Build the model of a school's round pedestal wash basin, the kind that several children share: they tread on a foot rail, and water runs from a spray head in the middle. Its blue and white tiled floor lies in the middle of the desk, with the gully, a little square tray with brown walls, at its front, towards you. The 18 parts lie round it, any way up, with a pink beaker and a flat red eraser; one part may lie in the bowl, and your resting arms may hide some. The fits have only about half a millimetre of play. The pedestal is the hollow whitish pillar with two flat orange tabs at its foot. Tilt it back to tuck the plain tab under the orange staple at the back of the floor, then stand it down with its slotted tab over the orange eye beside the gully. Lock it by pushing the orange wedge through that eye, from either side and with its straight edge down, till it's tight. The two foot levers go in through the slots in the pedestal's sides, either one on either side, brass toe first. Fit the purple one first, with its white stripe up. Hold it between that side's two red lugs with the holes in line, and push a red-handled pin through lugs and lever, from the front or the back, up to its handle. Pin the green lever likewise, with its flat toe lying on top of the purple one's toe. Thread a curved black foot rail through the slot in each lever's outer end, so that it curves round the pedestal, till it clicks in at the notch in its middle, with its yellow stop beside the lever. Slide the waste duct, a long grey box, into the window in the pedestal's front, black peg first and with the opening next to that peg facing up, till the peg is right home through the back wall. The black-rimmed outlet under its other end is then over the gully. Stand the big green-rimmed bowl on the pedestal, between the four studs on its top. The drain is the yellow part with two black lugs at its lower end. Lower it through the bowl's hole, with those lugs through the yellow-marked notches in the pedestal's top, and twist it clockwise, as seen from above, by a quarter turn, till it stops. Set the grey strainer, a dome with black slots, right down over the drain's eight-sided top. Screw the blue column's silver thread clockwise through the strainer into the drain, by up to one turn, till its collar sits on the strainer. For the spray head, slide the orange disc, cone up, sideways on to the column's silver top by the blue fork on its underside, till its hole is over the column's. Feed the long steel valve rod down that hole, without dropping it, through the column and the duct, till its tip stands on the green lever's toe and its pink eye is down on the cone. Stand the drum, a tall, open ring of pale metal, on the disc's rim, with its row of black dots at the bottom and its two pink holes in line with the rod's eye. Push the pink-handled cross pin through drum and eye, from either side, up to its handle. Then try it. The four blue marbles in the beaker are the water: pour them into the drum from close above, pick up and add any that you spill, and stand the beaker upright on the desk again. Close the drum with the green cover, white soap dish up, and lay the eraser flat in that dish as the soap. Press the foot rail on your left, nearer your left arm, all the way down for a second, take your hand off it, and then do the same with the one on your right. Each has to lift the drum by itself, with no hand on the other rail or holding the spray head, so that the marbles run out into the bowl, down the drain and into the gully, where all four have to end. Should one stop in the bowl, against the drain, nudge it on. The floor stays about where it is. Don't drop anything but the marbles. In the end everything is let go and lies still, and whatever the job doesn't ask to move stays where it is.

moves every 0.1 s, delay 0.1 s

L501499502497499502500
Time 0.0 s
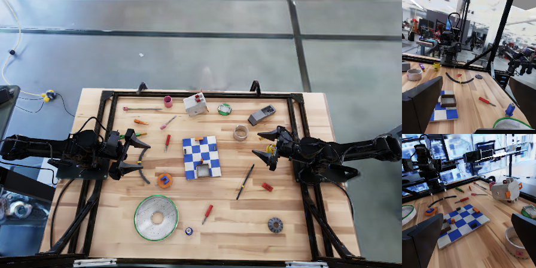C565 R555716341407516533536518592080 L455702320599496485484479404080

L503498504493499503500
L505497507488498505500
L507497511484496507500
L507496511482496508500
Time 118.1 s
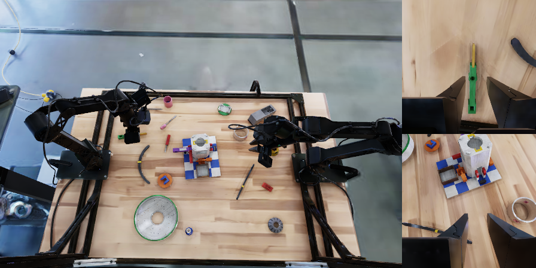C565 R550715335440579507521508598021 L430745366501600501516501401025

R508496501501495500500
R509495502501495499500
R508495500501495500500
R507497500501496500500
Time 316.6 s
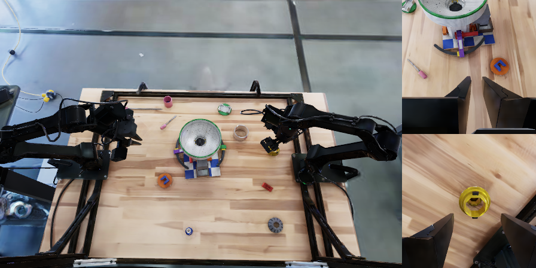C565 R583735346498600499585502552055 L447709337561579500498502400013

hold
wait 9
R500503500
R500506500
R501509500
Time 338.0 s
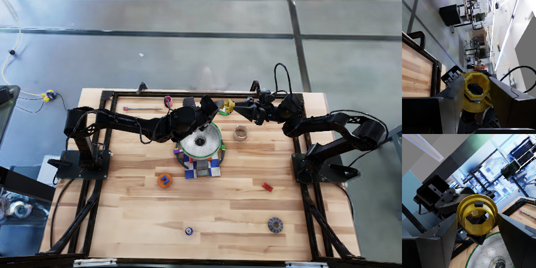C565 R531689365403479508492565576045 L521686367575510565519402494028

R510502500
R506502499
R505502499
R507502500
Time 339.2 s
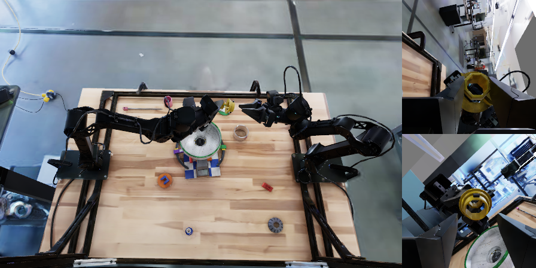C565 R539691364403479508492565575045 L521686367575510565519402494028

R505501500
R504501500
R504502500
R504501500
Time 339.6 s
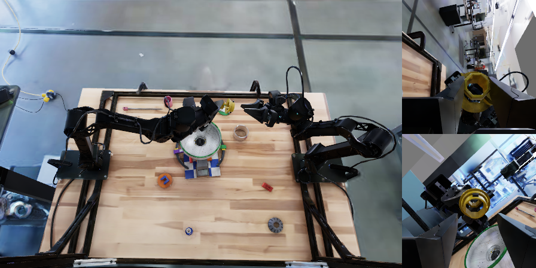C565 R541691364403479508492565575045 L521686367575510565519402494028

R504501500
R504501499
R504502500
R503501500
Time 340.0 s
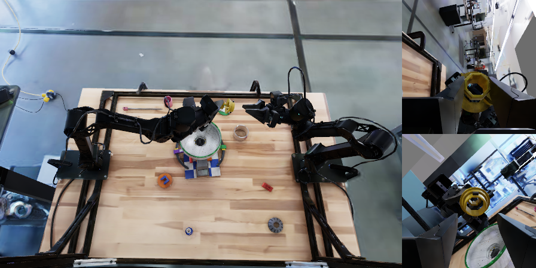C565 R542691364403479508492565575045 L521686367575510565519402494028

hold
hold
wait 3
R498502499503499498500 L496500499501500503490
R497504498505498496500 L492500499502501507490
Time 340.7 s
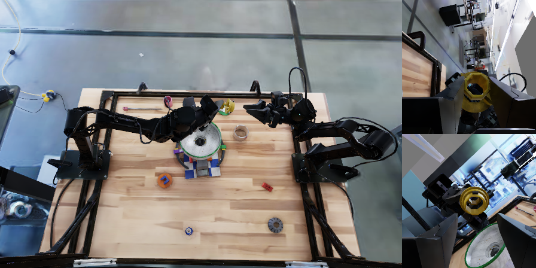C565 R542692364402479508492565576045 L521686367575511565520402493028

R494506496509497493500 L488502498504502511490
R492508494511496491500 L486502496505502514490
R493508495509497492500 L488502497504502512490
R492508496510496491500 L489501496504502513490
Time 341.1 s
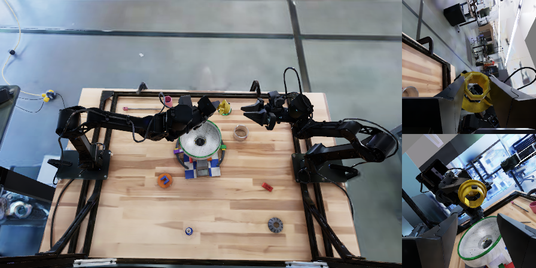C565 R540695362400490500495556583045 L516687366574519564535407487028

R491508495512496490500 L488501496504503515490
R493506496510497493500 L490501497503502512490
R492506496509497493534 L491501496504503511490
R490508496511496491534 L490501494505504513490
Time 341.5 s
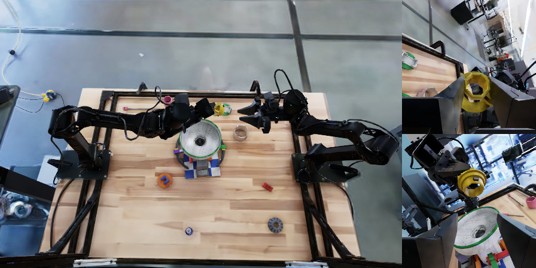C565 R537697361400501495496546589055 L512687365573528563549415481028

R492506497510497492524 L492501496504503512490
R493507497510497492506 L492501496504503512490
R491509496511497491500 L492502494505504514490
R492507496510497493500 L493501495504503511490
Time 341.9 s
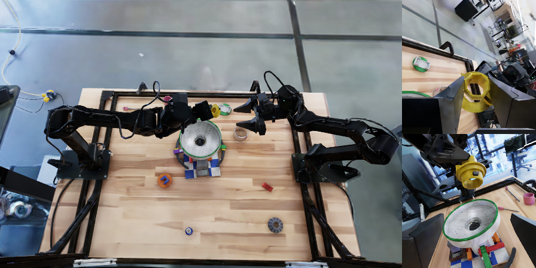C565 R533701359402516491497532595079 L508687363570537561563427472028

R493507497509497492500 L494502495503503511490
R492508496511496490500 L493503494504504514490
R493507496509497492500 L494502495504503512490
R493507497510497493500 L494504495504504512490
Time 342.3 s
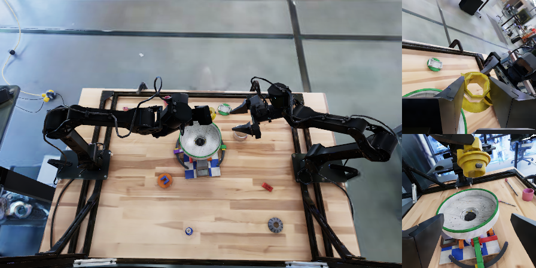C565 R530704357405530489495520598079 L506688361566545560572440465028

R492509496511496491500 L494506494504505514490
R494506496509496492500 L496505495503504511490
R494508496509497492500 L497507494504504512490
R492509496511496490500 L496509492505505515490
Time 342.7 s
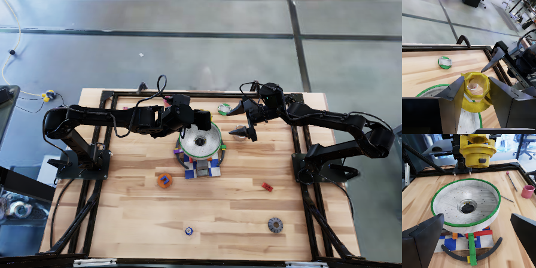C565 R528707356410541489492511599079 L504690359562552559578453459028

R494506497509497493500 L497507494504504511490
R495504498507498495500 L498508494503504509490
R495505498506498495500 L499511493503505511490
R495505498507498494500 L499511494503505512490
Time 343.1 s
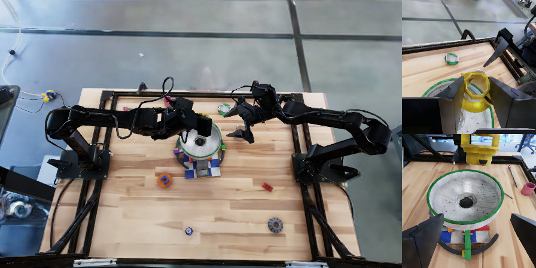C565 R525710355415552491489499599079 L503693356557558558581469451028

R496503499505498496500 L500511494503504510490
R495503499505499497500 L500512493503504510490
R495503499504499497500 L500513493503504511490
R497502499503499497500 L500511495502503508490
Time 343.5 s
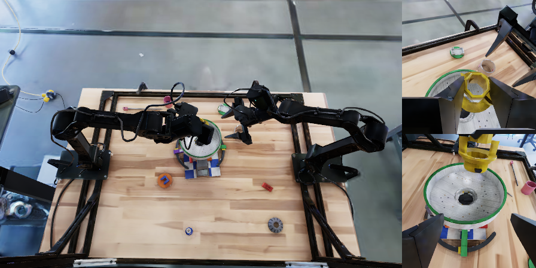C565 R524712354418557492486494599079 L503698353552564557582483445028

L500511495502503507490
L501513495502503507490
L501515494502504508490
L501513494502504508490
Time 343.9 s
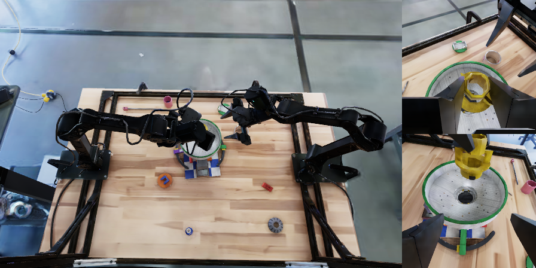C565 R524712354419559492486493599079 L503703351548567557580492441028

L500511496502502506490
L500511497501501503490
L501511498501501502490
L500511499501501503490
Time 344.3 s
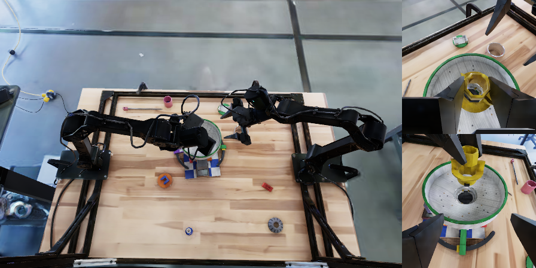C565 R524712354419559492486493599079 L503707349546568557579498439028

L500507499
L500507500
L499508500
L499508500
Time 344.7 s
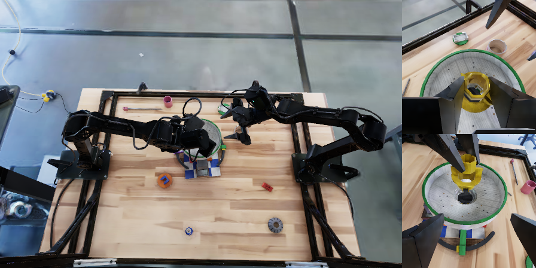C565 R524712354419558493486493599079 L503710349545569557579500438028

L500507500
L501506500
L500505500
L500505500
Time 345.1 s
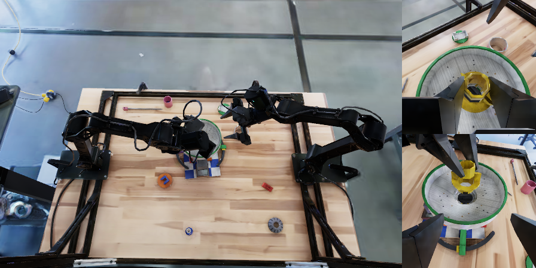C565 R524712354419558493486493599079 L503712349545569557579500438028

L500505500
L499506500
L499506500
L500506500
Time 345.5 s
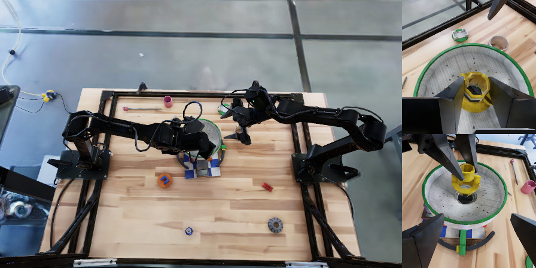C565 R524712354419559493486493599079 L503714349545569557579500438028

L500504500
L499504501
L500505500
L500506500
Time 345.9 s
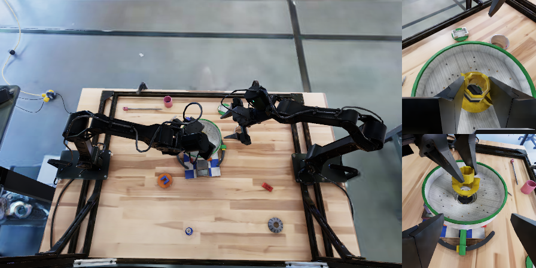C565 R524712354419559493486493599079 L503715349545569557579500438028

L500504500
L499504500
L499502501
hold
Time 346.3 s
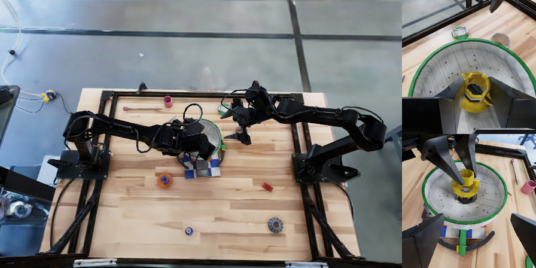C565 R524712354419559493486493599079 L503717349545569557579500438028

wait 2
L500503501
L500504501500501500490
L500505500
L500506500
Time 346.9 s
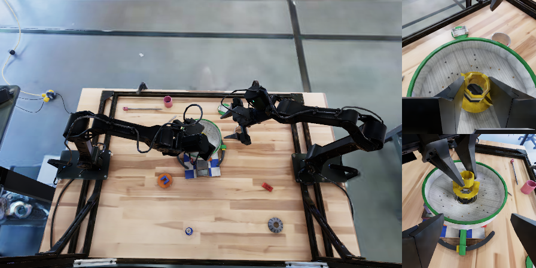C565 R524712354419559493486493599079 L503718349545569557578500438028

L500506500
L500504500
L500505500
L500505500
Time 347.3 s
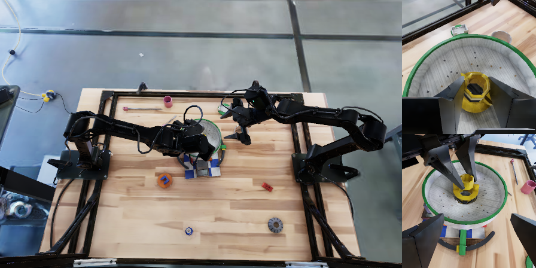C565 R524712354419559493486493599079 L504719349545569557578500438028

L500506500
L499504500
L499504500
L500504500
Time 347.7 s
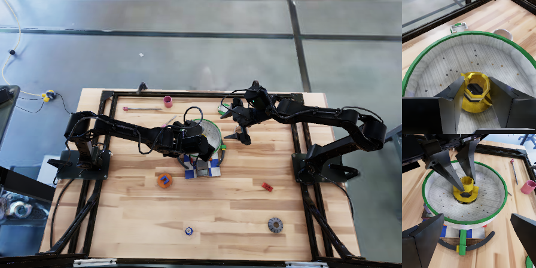C565 R524712354419559493486493599079 L503721349545569557578500438028

L500506500
L500505500
L500505500
L500505500
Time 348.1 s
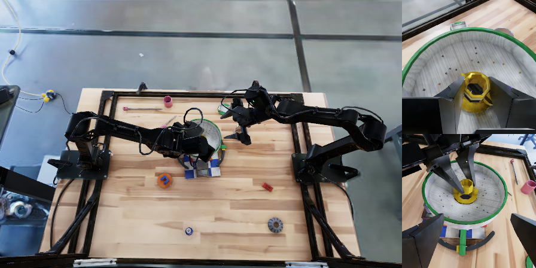C565 R524712354419559493486493599079 L503723349545569557578500438028

L500505500
L500504500
L500502500
L499502500
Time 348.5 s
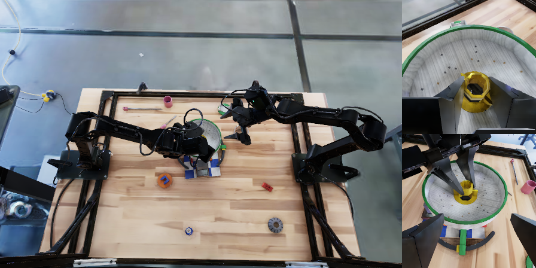C565 R524712354419559493486493599079 L504724349545569557578500438028

L500500500
L500500500
hold
hold
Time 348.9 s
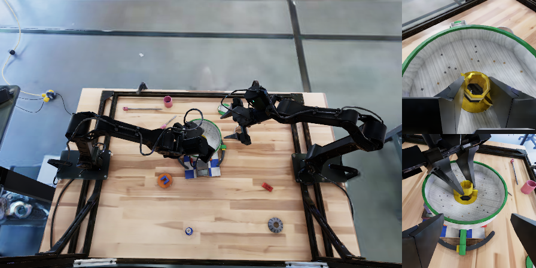C565 R524712354419559493486493599079 L504724349545569557578500438028

hold
L500501500500508500490
L501501499501516500490
L501500499501519500490
L500501498501519500490
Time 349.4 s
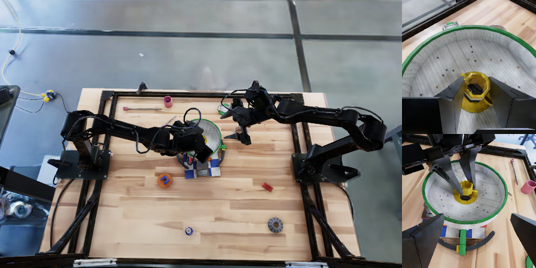C565 R524712354419559493486493599079 L504724349554568549567500425028

L501501499500519500490
L500502499500519501490
L500501499501519501490
L500500498501520500490
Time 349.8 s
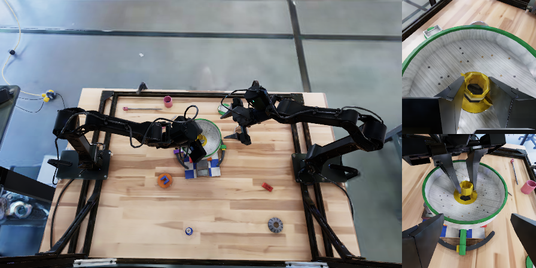C565 R524712354419559493486493599079 L504724348565568533545500411028

L500501499500520500490
L500501499500519500490
L500502498501519501490
L500501498501519501490
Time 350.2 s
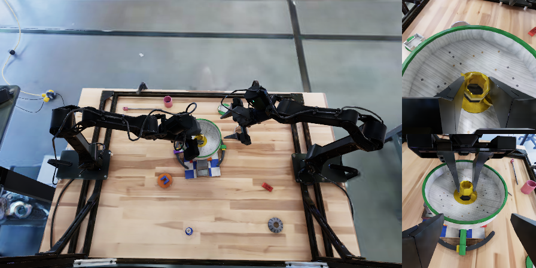C565 R524712354419559493486493599079 L504724348572568515520500402028

L500500498500519500490
L500500498500519500490
L499501500501519501490
L500500499501520501490
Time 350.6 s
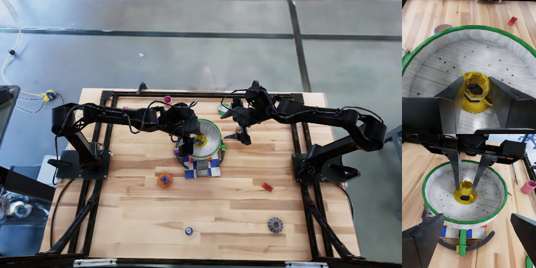C565 R524712354419559493486493599079 L504724347573568496493501400028

L500500499500519500490
L500500498500519500490
L499501499500519500490
L499500499500520500490
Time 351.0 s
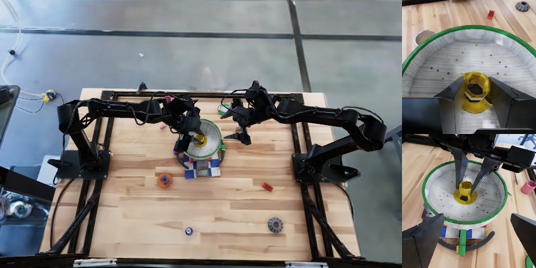C565 R524712354419559493486493599079 L504724346569569476467501406028

L499500499501520500490
L499501499501519501490
L500500499501518501490
L499500499500519500490
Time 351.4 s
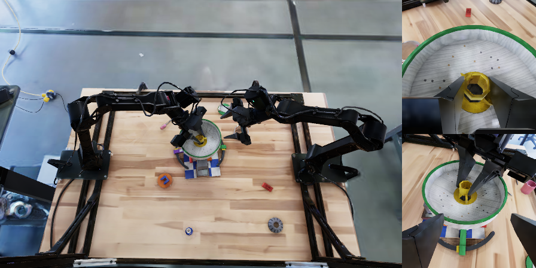C565 R524712354419559493486493599079 L504724346560569459443501418028

L499501500500511500490
L499500500500504500490
hold
hold
